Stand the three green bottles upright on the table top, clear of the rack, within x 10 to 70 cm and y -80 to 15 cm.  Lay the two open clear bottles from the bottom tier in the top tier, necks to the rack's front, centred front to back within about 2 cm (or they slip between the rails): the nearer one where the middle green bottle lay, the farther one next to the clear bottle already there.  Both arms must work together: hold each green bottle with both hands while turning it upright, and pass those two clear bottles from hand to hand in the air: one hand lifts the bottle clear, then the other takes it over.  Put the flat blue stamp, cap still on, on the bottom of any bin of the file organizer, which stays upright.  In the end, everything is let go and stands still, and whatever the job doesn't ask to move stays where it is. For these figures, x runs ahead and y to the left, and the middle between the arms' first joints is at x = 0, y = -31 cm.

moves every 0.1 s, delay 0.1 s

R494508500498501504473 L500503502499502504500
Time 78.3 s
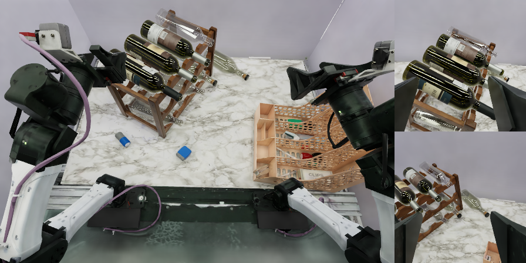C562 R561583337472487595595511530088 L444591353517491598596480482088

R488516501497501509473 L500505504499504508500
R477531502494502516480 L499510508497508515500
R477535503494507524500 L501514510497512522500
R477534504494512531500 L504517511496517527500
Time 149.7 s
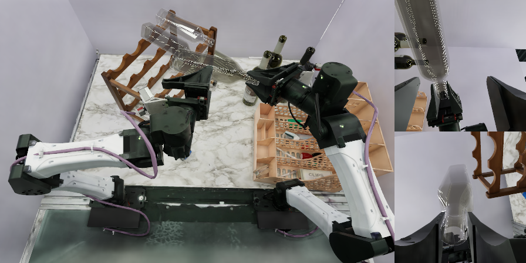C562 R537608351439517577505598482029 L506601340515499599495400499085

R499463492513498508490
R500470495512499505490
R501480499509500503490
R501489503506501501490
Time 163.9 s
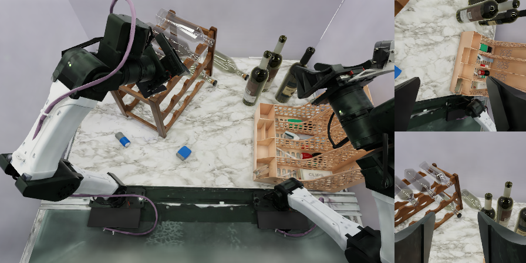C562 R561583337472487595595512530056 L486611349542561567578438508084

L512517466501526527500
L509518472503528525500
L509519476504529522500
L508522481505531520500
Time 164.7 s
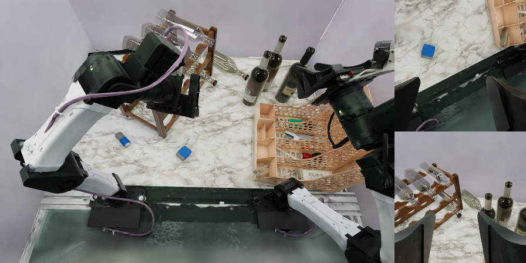C562 R561583337472487595595512530056 L492622331546577545587473458084

L507530495507539509500
L506533499507539507500
L505536503507539506500
L503539507506539505500
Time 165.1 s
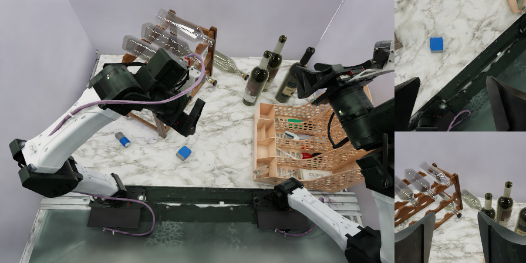C562 R561583337472487595595512530056 L492632328549581532572483433084

L503539508506540504500
L503539508506540504500
L503539507506541503500
L502540507506541504500
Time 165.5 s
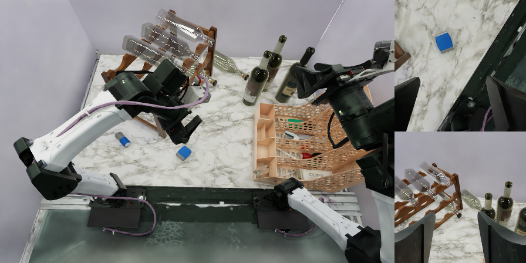C562 R561583337472487595595512530056 L489648329549586515544491411084

L502543507505541504500
L502546508505540505500
L501549508503540506500
L500549508503540506500
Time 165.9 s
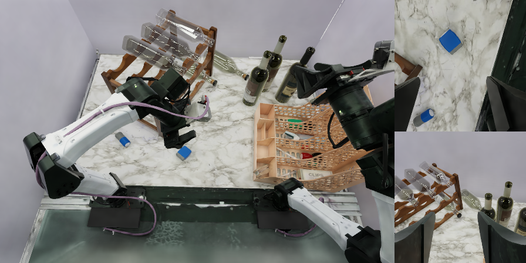C562 R561583337472487595595512530056 L488660330546589502510497401084

L499549507503540506500
L498549506502540505500
L497550505502539506500
L497548505501538505500
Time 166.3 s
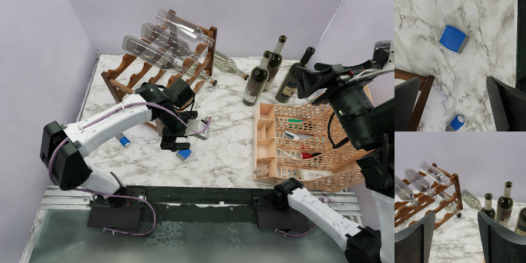C562 R561583337472487595595512530056 L486674332537592490475500403084

L497547504501536506500
L497539504500530505500
L496532503500525504500
L496521502500517503500
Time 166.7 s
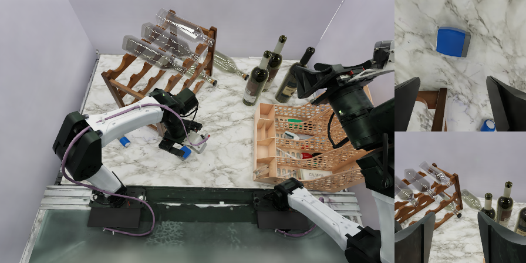C562 R561583337472487595595512530056 L485685333529594483449500414084

L496514500499511503500
L496510499498506503500
L496509498497503503500
L495509497496502503500
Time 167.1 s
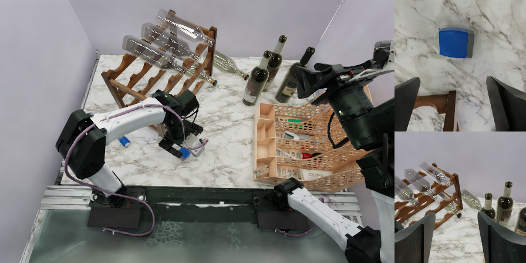C562 R561583337472487595595512530056 L486688334527595482438503422084

L495509497496502503500
L495508496496501503500
L495505496497501503500
L496502497497500502500
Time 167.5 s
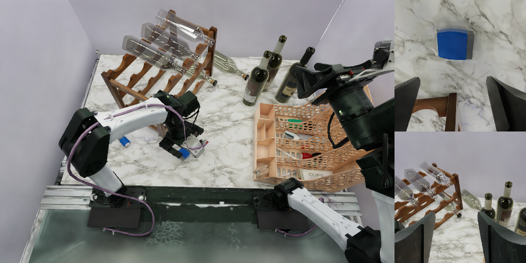C562 R561583337472487595595512530056 L486690334525595481436501423084

L496501497
L497500498
hold
hold
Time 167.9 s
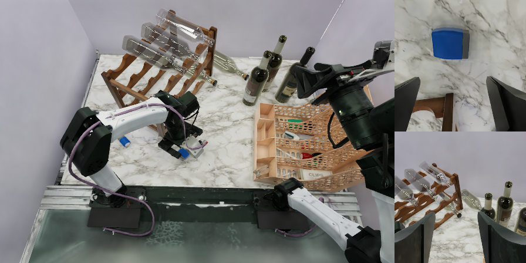C562 R561583337472487595595512530056 L485691334523595479436498423084

L501498500
L502498500
L502498501
L502499501
L502499501
L502499501
L502499501
L508505502502500498500
L513512503503500497500
L516520501503501497500
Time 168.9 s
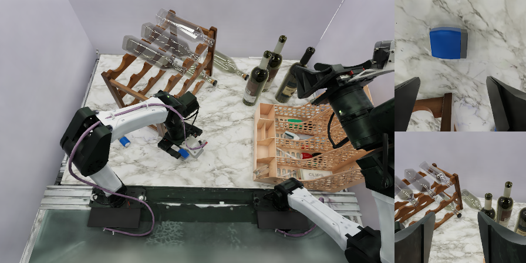C562 R561583337472487595595512530056 L485691334523595479436498423084

L516527497502501498500
L515531493500502499500
L515530492
L512528491500502500500
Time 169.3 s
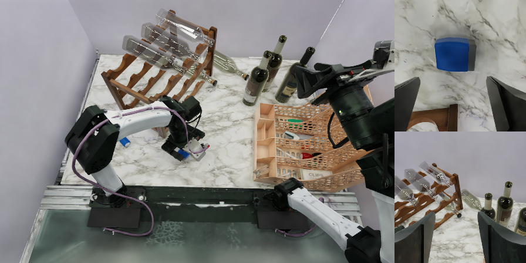C562 R561583337472487595595512530056 L488697334524595479435500424084

L509526488499502501500
L507518490
L505512493
L503506495
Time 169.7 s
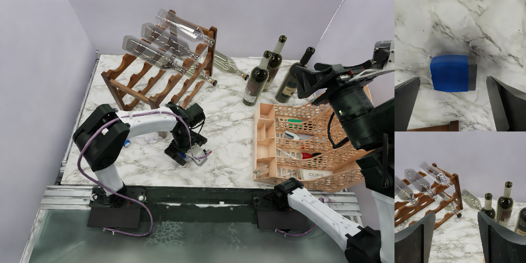C562 R561583337472487595595512530056 L489703331522595478433498426084

L502505495
L501505495500500500460
L501505494500500500460
L501504495500500500470
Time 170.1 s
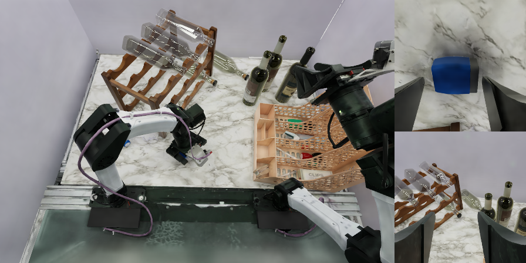C562 R561583337472487595595512530056 L490704332523595478433499426073

L501503496500500500491
L501503496500500500491
L500503497499501500491
L500490497
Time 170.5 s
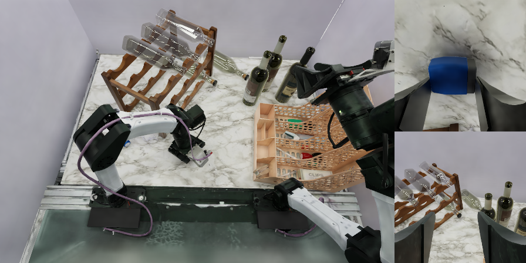C562 R561583337472487595595512530056 L490704331523595479434499425052

L500479497
L505460498499500500490
L511441499499498499490
L536436504500493494490
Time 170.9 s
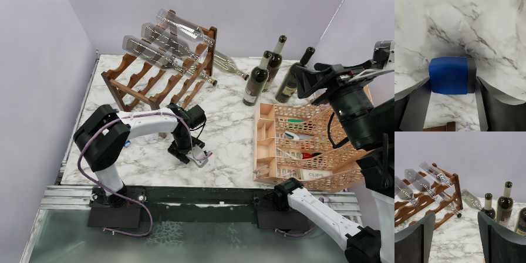C562 R561583337472487595595512530056 L490701330521595477433496426052

L553442503500489491490
L566458500498485491490
L572472499495482491490
L576482501494479492490
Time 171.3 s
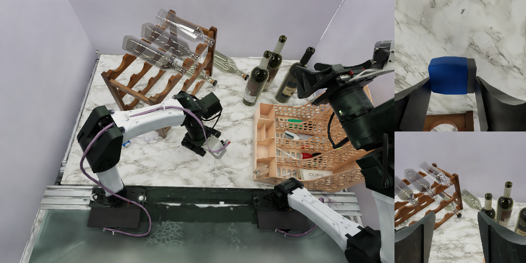C562 R561583337472487595595512530056 L507686331531593481439505421052

L578483505495477491490
L584477508497477488490
L587474510498477486490
L587476512498477486490
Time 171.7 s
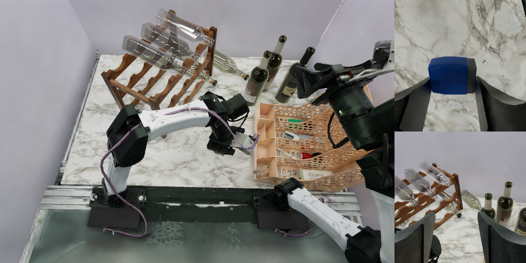C562 R561583337472487595595512530056 L530684329539590482454502411052

L586479513498477486490
L581489515497478487490
L576496516495478487490
L560501517495482489490
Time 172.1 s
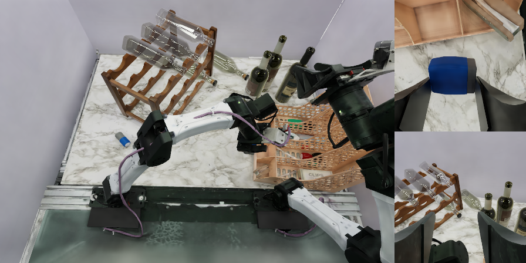C562 R561583337472487595595512530056 L556682329552584486472501404052

L547501516496485490490
L528494514499489492490
L518485511501493493490
L513479511503496493490
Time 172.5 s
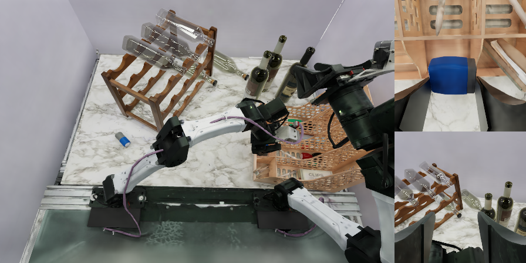C562 R561583337472487595595512530056 L567689331556582487484495401052

L513478511505497493490
L510483510504498494490
L507488509504498496490
L507489509504498496490
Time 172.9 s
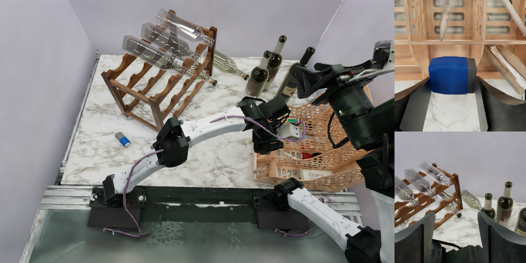C562 R561583337472487595595512530056 L569686331558580488486495401052

L506490508504499496490
L504494506503499498490
L502498504
L501498503
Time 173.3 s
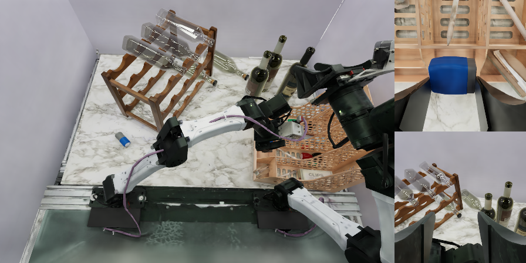C562 R561583337472487595595512530056 L570683333561579491487499401052

hold
L498503500
L498503500
L498503500
L499503500
L499503500
L498502500
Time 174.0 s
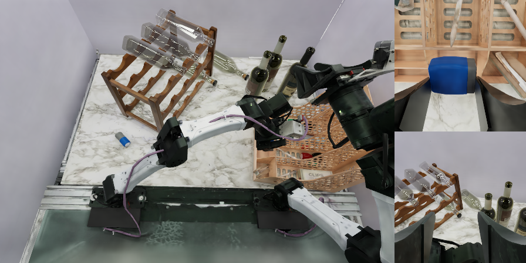C562 R561583337472487595595512530056 L571683333561579492487500401052

L499501500
L499500499
hold
L500509498
L502518497499501500490
L502526496
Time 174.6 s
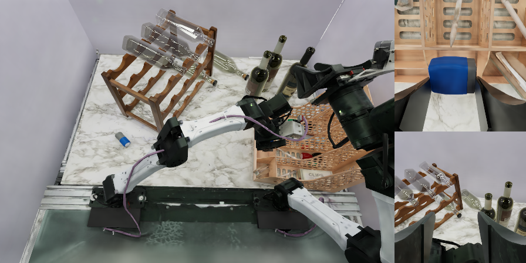C562 R561583337472487595595512530056 L571684333561579492487499401052

L504525496
L506516497501502497490
L509508498502502495490
L509506498502502495490
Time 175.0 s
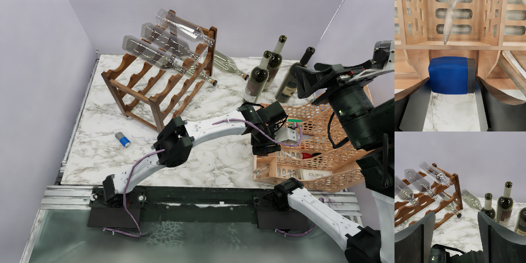C562 R561583337472487595595512530056 L569695333557581490487497401052

L507507497501502495490
L506507497501501496490
L506508497501502496490
L506500497501502496490
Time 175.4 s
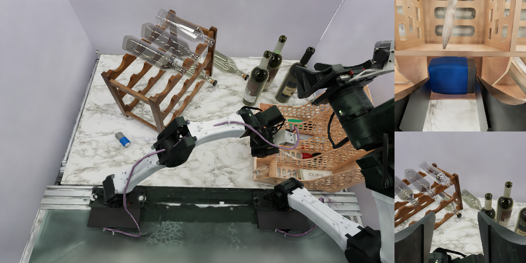C562 R561583337472487595595512530056 L570700333558581490487497401052

L505497496501501496490
L504496497501501497490
L503496497501501497490
L502493498
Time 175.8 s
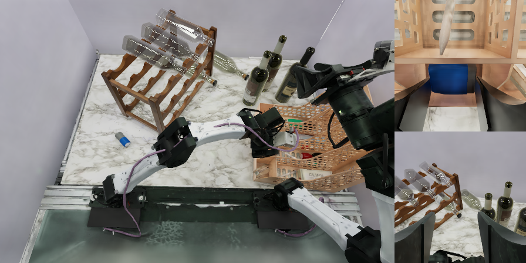C562 R561583337472487595595512530056 L571701332559580490487498401052

L502493498
L501492499501501498514
L500492499500500499507
L500491500500500499505
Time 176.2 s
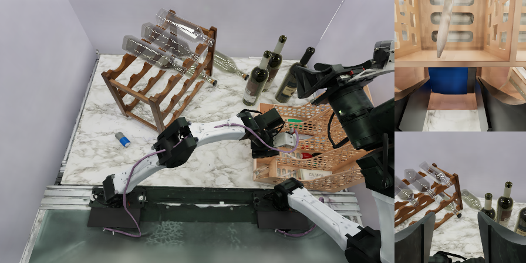C562 R561583337472487595595512530056 L571702332560580490486498401053

L500493500
L501494500
L500494500
L500494500
L501494499
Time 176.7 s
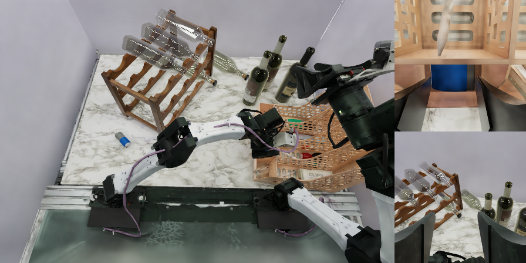C562 R561583337472487595595512530056 L571701332560579491486499401055

L495487500
L490480501
L483471501
L479466500
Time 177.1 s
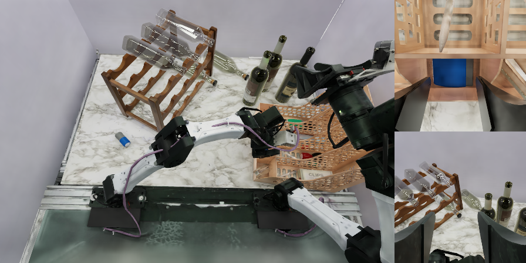C562 R561583337472487595595512530056 L571697332561579491486499401057

L474467501
L470471503
L461476506498501504500
L453478507498501504500
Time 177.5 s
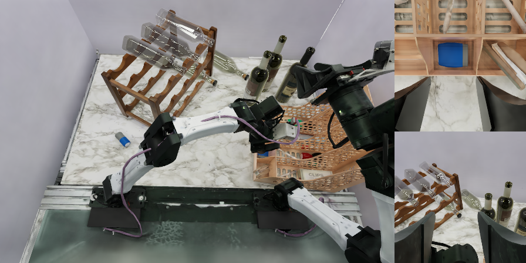C562 R561583337472487595595512530056 L566682332564576492486501401057

L444477507498501505500
L440473507498501504500
L449476506499502503500
L458484503498502503500
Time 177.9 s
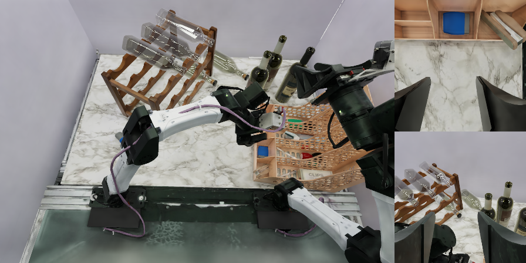C562 R561583337472487595595512530056 L552673335563577492487501401057

L475499500497503504500
L485513497496503505500
L492520497496502505500
L494520498496502505500
